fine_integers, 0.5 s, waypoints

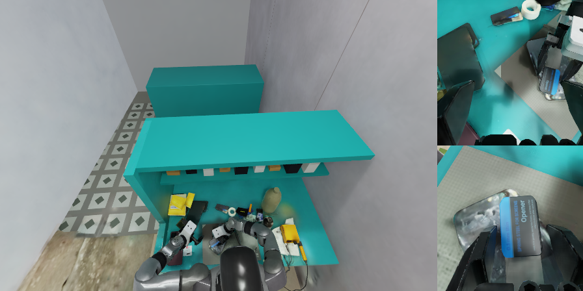R 213 70 21, -29 59 -76, 91 42 -2, 47. L 231 167 152, 52 -52 -68, -70 -71 1, 81. Camera -60 63 1131, 67 -4 -74, -6 -100 -1
21265,6966,2147,-13446,-20921,-4786,4733,23062,16721,15207,24265,-9871,10571,8053

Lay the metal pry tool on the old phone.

21483,6875,2414,-13623,-21012,-4816,4773,22988,16696,15123,24315,-9861,10671,8140
